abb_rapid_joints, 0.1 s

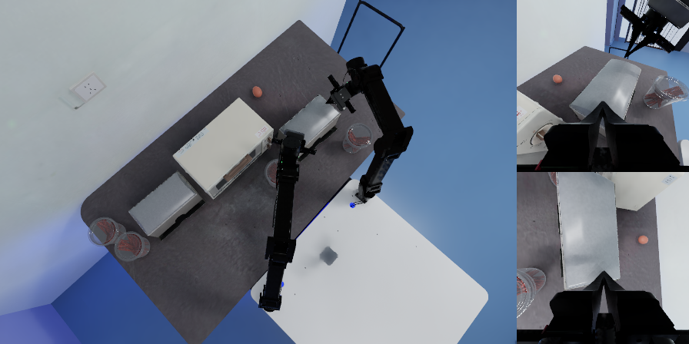R joints -31 103 102 -76 -29 -116, 367 -429 200, 38 32 -87, 93 -11 36, 0. L joints -54 127 116 -19 10 5, 358 -230 208, 36 -78 -51, -90 -43 3, 0. Camera 154 203 1314, 18 -19 -96, -72 -69 0
T_ROB_R: MoveAbsJ [-31.3,103.2,101.9,-76.2,-28.6,-116.0], vmax, fine, tool0;
T_ROB_R: g_MoveTo 0.0;
T_ROB_L: MoveAbsJ [-54.4,126.6,115.9,-18.8,10.2,4.6], vmax, fine, tool0;
T_ROB_L: g_MoveTo 0.0;

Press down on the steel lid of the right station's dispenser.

T_ROB_R: MoveAbsJ [-27.0,100.8,100.3,-72.7,-15.0,-99.7], vmax, fine, tool0;
T_ROB_L: MoveAbsJ [-54.4,129.9,122.0,-24.9,3.9,3.2], vmax, fine, tool0;
